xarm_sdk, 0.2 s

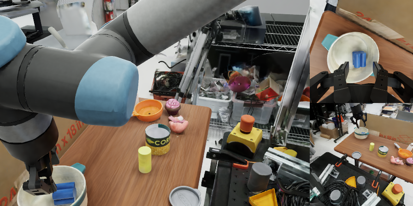R 613 186 104, 16 -28 -95, 47 -82 32, 47. Camera 305 454 461, 31 -81 -50, -93 -36 0
arm.set_servo_cartesian([613.0, 186.1, 104.1, 161.2, -0.3, 29.9])
arm.set_gripper_position(468)

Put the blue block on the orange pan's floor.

arm.set_servo_cartesian([612.2, 188.0, 100.4, 161.2, 0.0, 29.9])
arm.set_gripper_position(467)
